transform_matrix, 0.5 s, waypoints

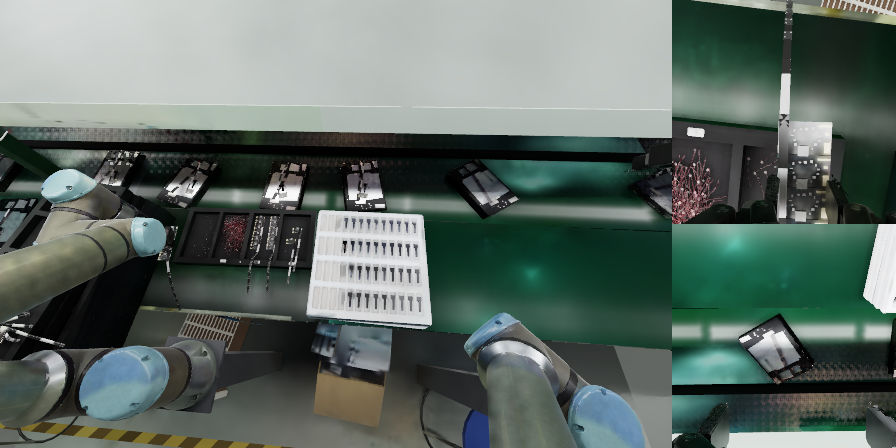R 373 -469 543, 46 0 -89, 0 100 1, 88. L 334 576 165, 0 -1 -100, -10 100 -1, 33. Camera 80 5 886, 43 7 -90, 7 -100 -4
right matrix: -0.889 0.005 0.458 0.373 0.007 1.000 0.003 -0.469 -0.458 0.006 -0.889 0.543; gripper: 0.088
left matrix: -0.995 -0.100 0.002 0.334 -0.100 0.995 -0.006 0.576 -0.002 -0.007 -1.000 0.165; gripper: 0.033

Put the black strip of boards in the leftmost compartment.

left matrix: -1.000 -0.022 0.002 0.421 -0.022 1.000 -0.006 0.565 -0.002 -0.006 -1.000 0.075; gripper: 0.023
